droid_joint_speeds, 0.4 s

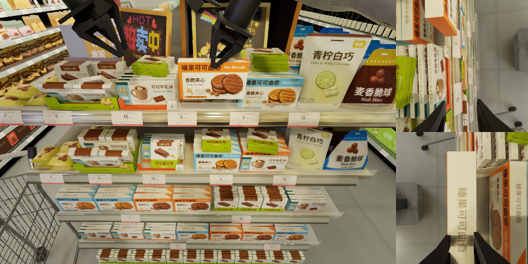R joints -115 -32 93 82 -43 -52 76, 624 20 146, 7 42 -91, 100 -2 7, 21. L joints 121 59 -93 -93 33 35 87, 583 220 184, 17 -44 -88, -98 3 -21, 32. Torso joints -219. Base. Head 0 36. Camera 155 59 281, 81 0 -59, 0 -100 0

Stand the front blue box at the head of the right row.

[-0.02, 0.04, 0.07, -0.02, -0.10, 0.00, -0.07, 0.82, 0.00, 0.00, 0.00, 0.00, 0.00, 0.00, 0.00, 0.63, 0.000, 0.000, 0.000, 0.000, 0.00, 0.00]
